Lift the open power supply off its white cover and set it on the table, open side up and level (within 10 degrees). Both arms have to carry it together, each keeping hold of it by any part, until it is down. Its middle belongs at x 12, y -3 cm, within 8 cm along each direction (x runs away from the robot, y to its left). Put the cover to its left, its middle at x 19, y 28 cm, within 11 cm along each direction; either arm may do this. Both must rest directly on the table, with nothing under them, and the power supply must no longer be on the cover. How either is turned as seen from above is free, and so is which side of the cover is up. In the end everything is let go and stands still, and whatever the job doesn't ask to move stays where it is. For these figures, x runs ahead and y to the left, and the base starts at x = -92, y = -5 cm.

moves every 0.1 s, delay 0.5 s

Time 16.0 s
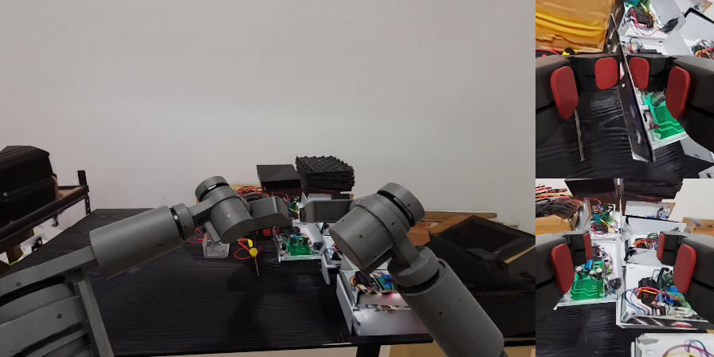C516 R546585430502544590600496499106e576591308 L508608446530558575595472484002e427563316 E500517

R493500503499503499500e498483500 L492501500499501500498
R493499503 L492500500
R494499502500501500500 L493501500
R495500502500502500500 L493502500500501500498
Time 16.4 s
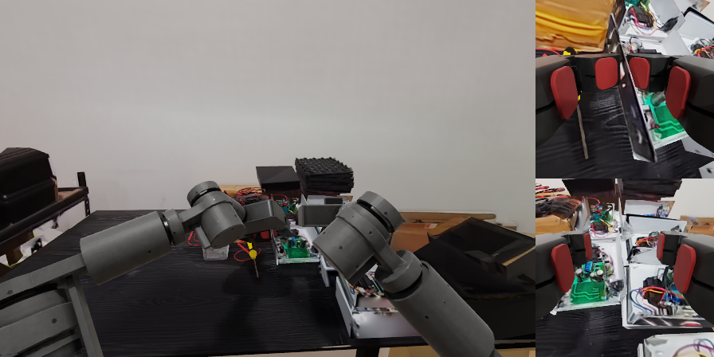C516 R544584433505544590600497496106e576586308 L507607447532558575594471482002e423564319 E500517

R495500502 L494501500
R495499502 L494500500
R495500501500501500500 L495500500
R496500501 L496501500
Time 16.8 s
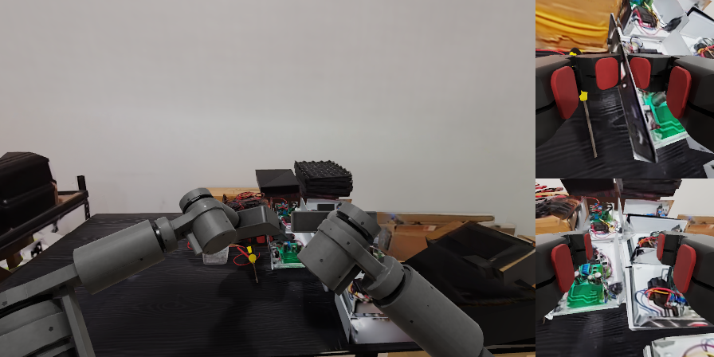C516 R542585436507544589600496494106e577582311 L504607449532559574594471482002e422564321 E500517

R497500502499502500500e499492500 L496501500
R497498501 L497500500
R497499501 L497501500500501500498
R497499501e499495500 L496500500e497504499
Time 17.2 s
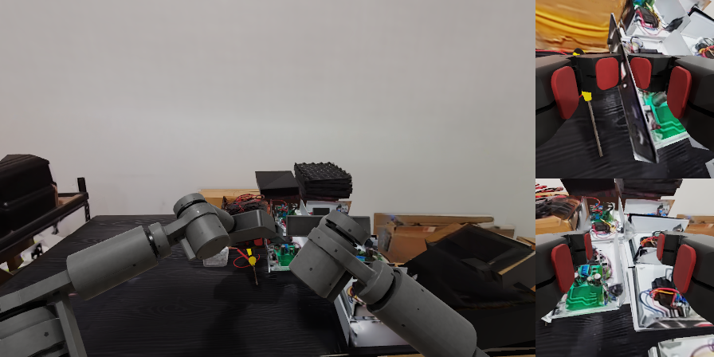C516 R538593431510544589600496491106e574587305 L501615444534558574593471480002e416573317 E500517

R497500501500501500500 L495501500
R496500502 L496501499
R496500502500502500500 L497500499
R497498501 L496500500
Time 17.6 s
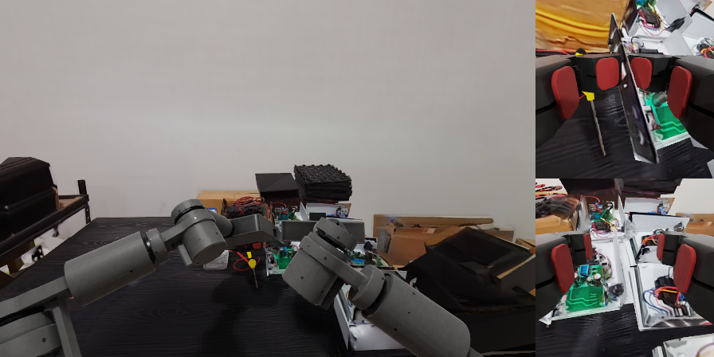C516 R539594433511545589599496489106e575584306 L501615445535558574593471479002e416572319 E500517

R497499501 L496501500500501500498
R497500501 L496501500
R498500501e499489500 L497500500
Re499489500
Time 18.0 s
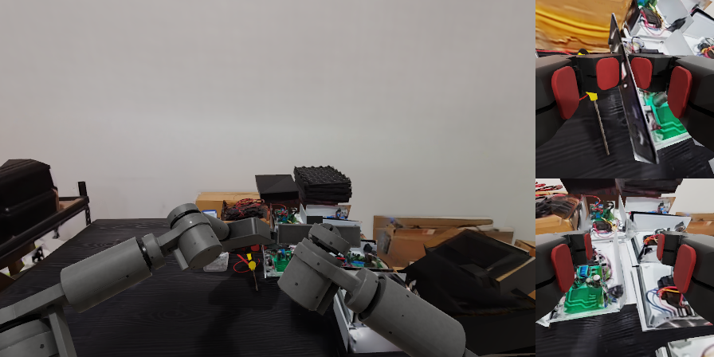C516 R536596433512545589599496489106e574584305 L499617444535558574593471479002e414575317 E500517

R499498500
hold
hold
hold
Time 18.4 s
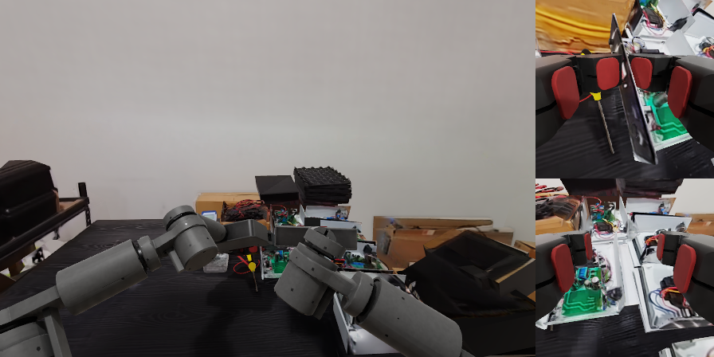C517 R534602435512545589599496488106e573587307 L497622447535558573593470478002e411581319 E500517

R500502502500501500490 L500501500500500500514
R500505503500501500490
R499508505500500500496
R499510506500500500481 L500500500500500500485
R499511507500500500495 L500500500500500500496
R499512507499500500479
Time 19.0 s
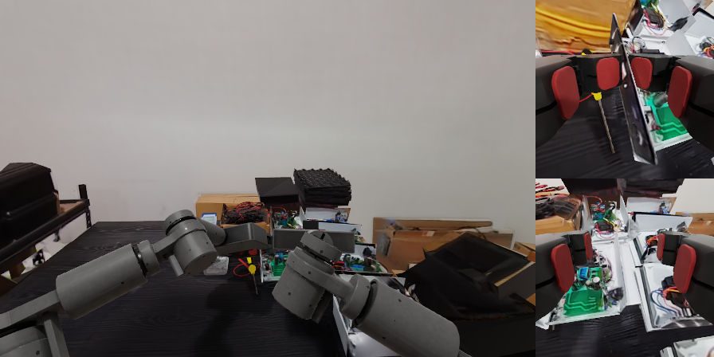C517 R541605436513545589599496487079e579588308 L504625448536558573593471478002e418583320 E500517

R498511507500500500487
R499511506500500500489
R499512505500500500486
R499513504
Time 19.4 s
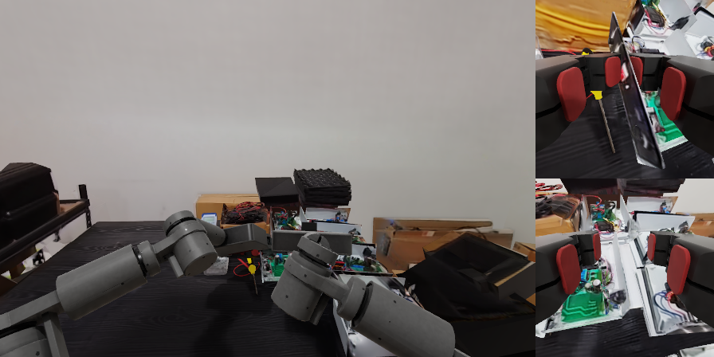C517 R541608439513544589599496487057e579588308 L503627447535559573593471478003e418583320 E500517

R498514504500500500506e501499500
R499511504e501497501
R499511503500500500518
R499512503
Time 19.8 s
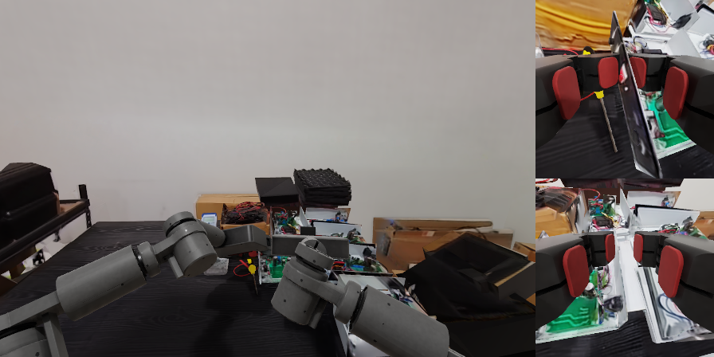C517 R541613442513545588599496487035e579589307 L503627447535559573593471478003e417583320 E500517

R499514503500500500511
R499514503
R499510502
R498504501500500500480 L499499500
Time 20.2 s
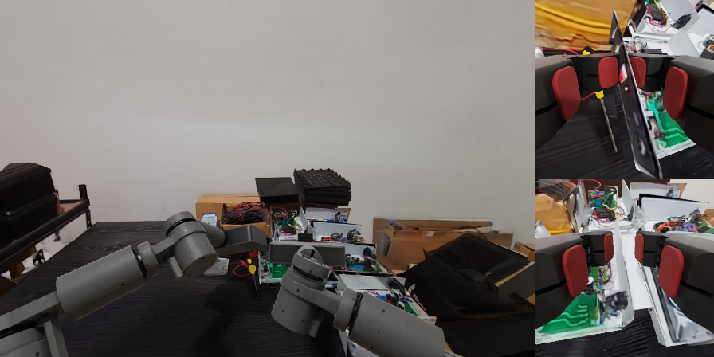C517 R539617443513545589599496487036e579590307 L503627447535559573593471478003e417583320 E500517

R500500500 L500500500 B500500500
R500500500500500500539 L500500500
R500502500500500500540
R497501500500500500532
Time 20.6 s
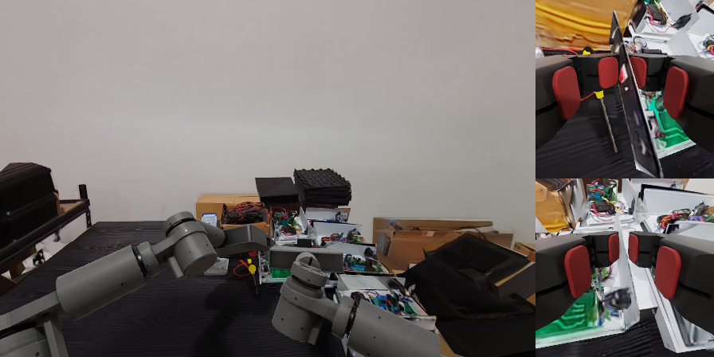C517 R539622444513545588599496487044e579591306 L503627447535559573593471478003e417583320 E500517

hold
R500500500500500499510
hold
hold
